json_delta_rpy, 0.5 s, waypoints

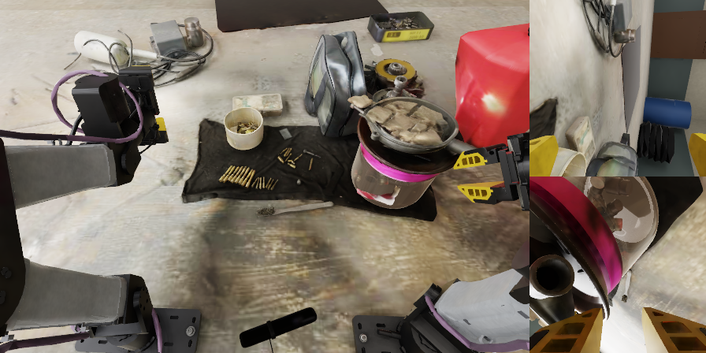R 214 -301 166, 43 50 -75, -79 -20 -58, 27. L 402 262 168, 96 3 -27, 27 1 96, 92. Camera -82 3 548, 60 4 -80, 4 -100 -2

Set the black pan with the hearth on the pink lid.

{"right": {"position": {"x": -18.2, "y": -11.3, "z": 44.5}, "rotation": {"roll": -3.1, "pitch": -5.3, "yaw": 1.7}, "grip": 0.48}, "left": {"position": {"x": 0.0, "y": 0.0, "z": 0.2}, "grip": 0.99}}
